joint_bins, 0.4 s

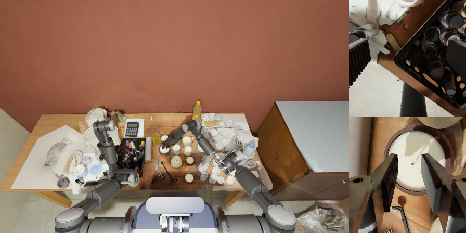R joints -35 100 55 -47 42 81 19, 582 64 77, 9 42 -90, 24 -89 -39, 25. L joints -130 -106 88 -103 23 146 -31, 450 410 172, -7 0 -100, 65 -76 -5, 74. Camera -68 1 1277, 62 -1 -79, -2 -100 0

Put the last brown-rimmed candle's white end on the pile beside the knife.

126 126 129 127 130 127 126 0 128 128 128 128 128 128 128 251
